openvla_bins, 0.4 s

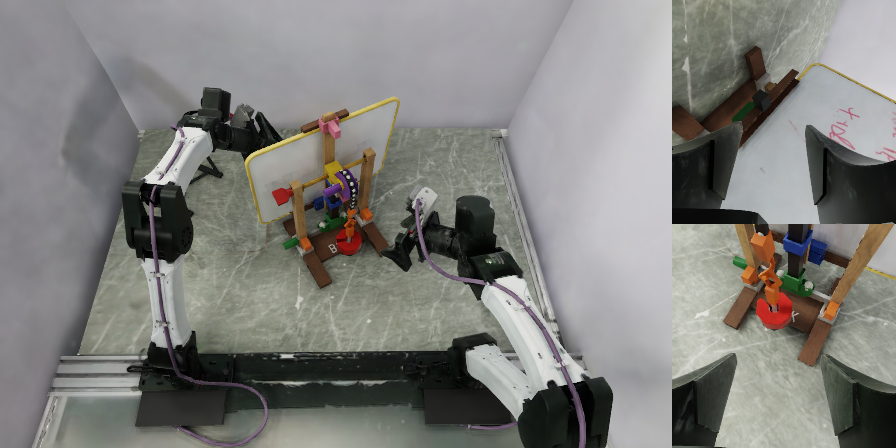R 129 27 882, -77 -24 59, 56 -71 43, 82. L -132 -167 1012, 76 3 65, 52 -64 -57, 61. Camera 963, 1 -51 -86

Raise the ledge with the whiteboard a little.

128 128 128 128 128 128 241 123 122 123 131 130 127 182
